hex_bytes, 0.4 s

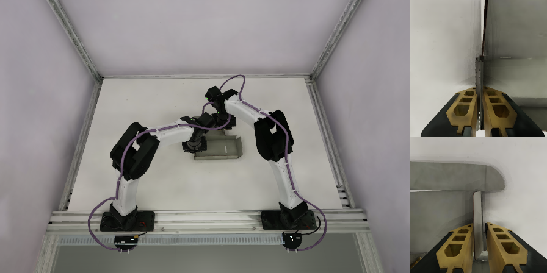R 82 914 560, 5 99 13, 100 -6 4, 16. L -48 929 463, -2 98 20, 100 2 3, 7. Camera 955, 0 87 49, 100 0 0

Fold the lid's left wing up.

7F980C80D7FE801801FFF7F07FE8027FD7ED804EFE
